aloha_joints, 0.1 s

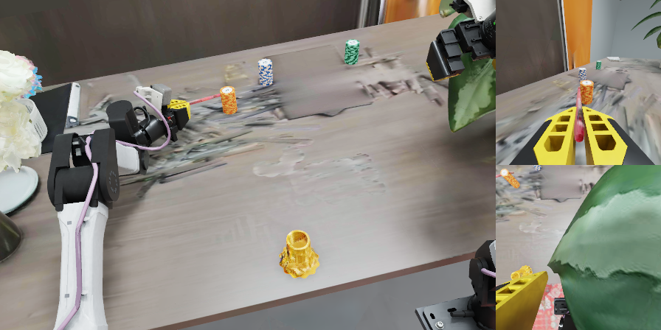R joints -12 77 97 -84 -6 -11, 271 -354 307, 45 0 -89, -1 -100 0, 94. L joints -6 155 104 50 46 0, 633 121 84, 61 -79 0, -79 -61 0, 7. Camera -242 72 701, 71 -7 -70, -19 -98 -9
[-0.112, 2.709, 1.824, 0.880, 0.808, 0.002, 0.07, -0.217, 1.339, 1.692, -1.463, -0.097, -0.188, 1.00]

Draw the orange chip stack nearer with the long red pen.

[-0.141, 2.704, 1.795, 0.879, 1.024, 0.005, 0.00, -0.217, 1.339, 1.692, -1.463, -0.097, -0.188, 1.00]
